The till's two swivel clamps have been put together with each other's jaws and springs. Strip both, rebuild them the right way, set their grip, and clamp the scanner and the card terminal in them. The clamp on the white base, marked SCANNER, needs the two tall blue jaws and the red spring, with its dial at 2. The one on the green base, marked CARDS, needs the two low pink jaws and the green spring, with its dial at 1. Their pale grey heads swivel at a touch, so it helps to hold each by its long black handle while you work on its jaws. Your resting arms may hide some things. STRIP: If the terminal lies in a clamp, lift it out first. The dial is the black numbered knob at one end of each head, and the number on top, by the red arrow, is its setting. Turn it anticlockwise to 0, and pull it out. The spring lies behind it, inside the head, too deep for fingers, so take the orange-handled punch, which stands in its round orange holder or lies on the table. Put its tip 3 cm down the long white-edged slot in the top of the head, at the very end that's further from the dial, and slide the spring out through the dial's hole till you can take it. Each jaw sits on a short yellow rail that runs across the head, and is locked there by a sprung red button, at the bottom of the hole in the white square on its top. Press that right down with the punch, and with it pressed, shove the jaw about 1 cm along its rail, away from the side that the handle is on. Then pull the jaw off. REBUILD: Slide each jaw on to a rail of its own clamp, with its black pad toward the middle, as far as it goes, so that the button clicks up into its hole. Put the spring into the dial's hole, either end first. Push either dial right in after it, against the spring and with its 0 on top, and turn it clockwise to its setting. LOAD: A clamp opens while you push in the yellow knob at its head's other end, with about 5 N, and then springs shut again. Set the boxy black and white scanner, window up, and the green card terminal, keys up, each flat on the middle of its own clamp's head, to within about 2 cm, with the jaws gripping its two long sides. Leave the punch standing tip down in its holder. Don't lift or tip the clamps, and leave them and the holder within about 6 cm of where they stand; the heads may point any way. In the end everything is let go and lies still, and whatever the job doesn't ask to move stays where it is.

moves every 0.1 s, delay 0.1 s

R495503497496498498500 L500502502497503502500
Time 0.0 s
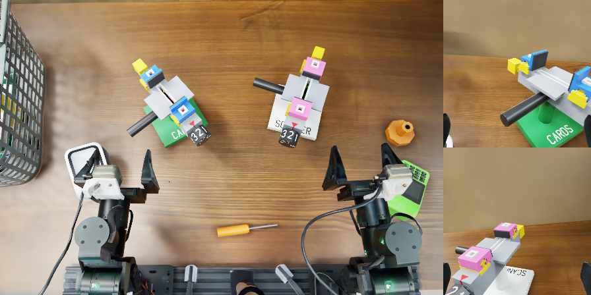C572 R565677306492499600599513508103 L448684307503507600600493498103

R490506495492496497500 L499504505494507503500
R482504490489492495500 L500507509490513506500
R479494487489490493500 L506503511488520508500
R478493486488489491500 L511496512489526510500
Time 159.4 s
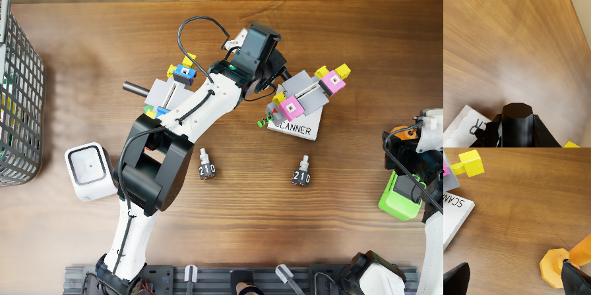C572 R591691318489561579599500514073 L534704369547570554560430539020

R468488516502491501500
R463485521503489501500
R476486518502494500500
R480482523503494500500
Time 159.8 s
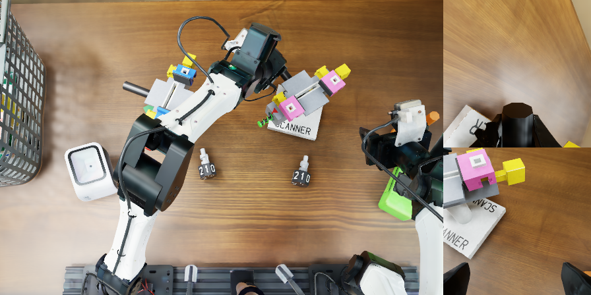C572 R579691322477560576596502527073 L534704369547570554560430539020

R479479529504494499500
R473477534505491499500
R480480526504494499500
R485482526504494499500
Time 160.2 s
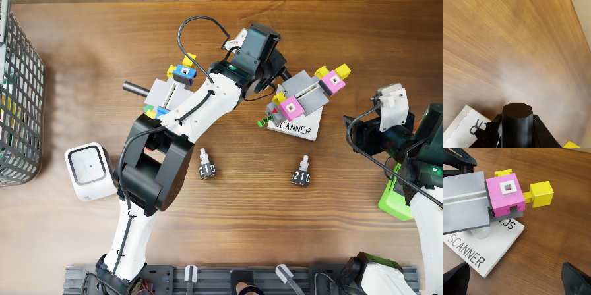C572 R570688330468559574593502538073 L534704369547570554560430539020

R488482527504494499500
R487482528505493499500
R487482524505493499500
R487483521505493500500
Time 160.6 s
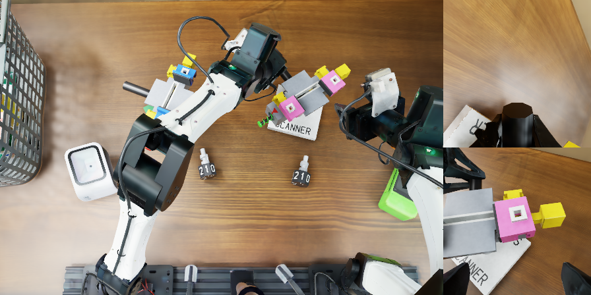C572 R567687337464558573590502543073 L534704369547570554560430539020

R489483518505493500500
R491484516505493500500
R493484515505493499500
R493484515505493499500
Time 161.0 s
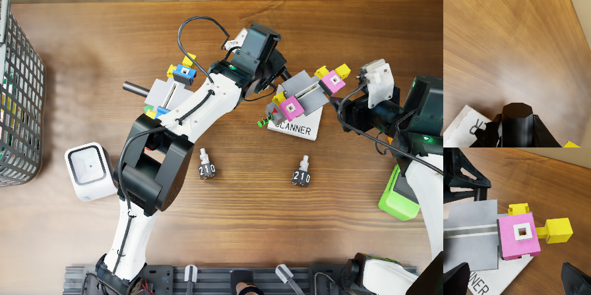C572 R565687340460557571588503547073 L534704369547570554560430539020

R493484515505493499500
R493485515505493499500
R494486512504494499500
R495487508504496499500
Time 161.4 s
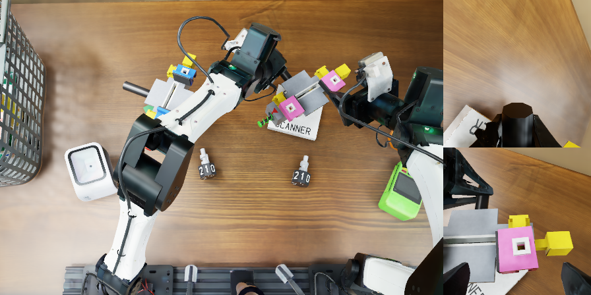C572 R564686343456556570585501552073 L534704369547570554560430539020

R496487506503497499500
R496488506503498500500
R496488506503498500500
R497489506503498499500
